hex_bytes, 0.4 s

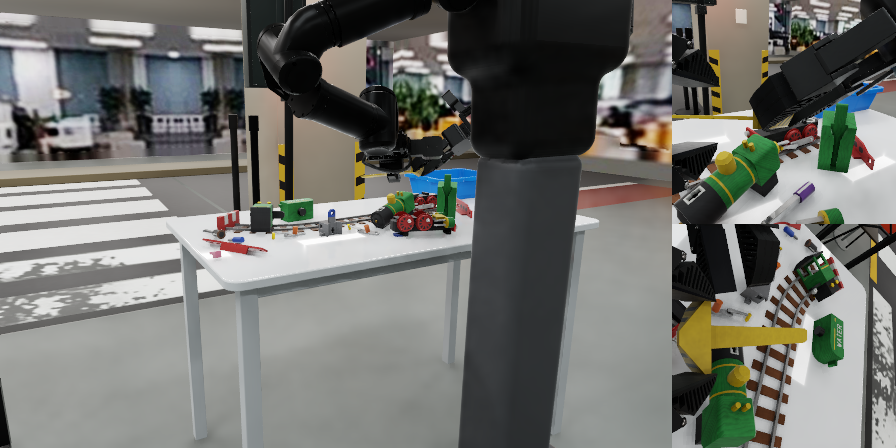R 223 167 1371, -77 61 19, 46 31 83, 60. L 166 161 1340, 22 33 92, 0 94 -34, 45. Camera 344, 0 23 97, 100 0 0

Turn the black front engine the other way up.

541A624DA96780E59AD1085D93881D48B849676485
